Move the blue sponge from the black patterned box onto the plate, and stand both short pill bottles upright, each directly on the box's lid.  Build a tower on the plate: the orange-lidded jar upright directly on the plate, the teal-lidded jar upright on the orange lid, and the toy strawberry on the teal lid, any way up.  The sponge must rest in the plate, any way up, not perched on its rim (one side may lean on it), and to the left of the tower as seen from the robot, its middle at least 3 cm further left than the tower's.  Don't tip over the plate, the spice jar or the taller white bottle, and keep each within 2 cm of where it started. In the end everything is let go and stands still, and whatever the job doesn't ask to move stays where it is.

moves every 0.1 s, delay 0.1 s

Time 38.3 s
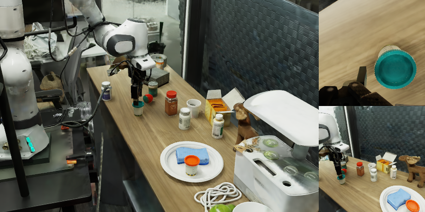C530 R476672556499600500513500599073e399529515

R500497498
R500497499
R499497500
R499498500
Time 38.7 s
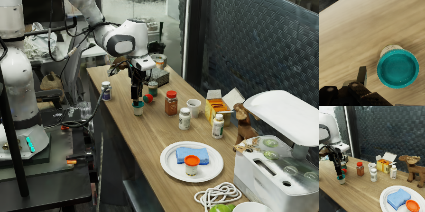C530 R477672556500600500513500599073e399529515

R499498500
hold
hold
hold
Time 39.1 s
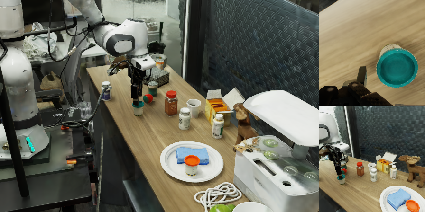C530 R476672556500600500513500599073e399529515

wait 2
R500506500
R500512500
R501516500
R502520501
R503517502
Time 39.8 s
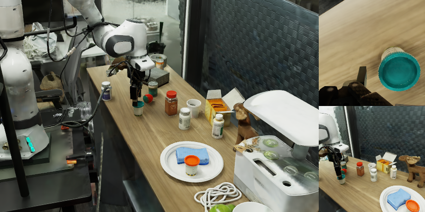C530 R475673555500600500513500599073e399529515

R504514502
R505510502
R505507503
R505506503
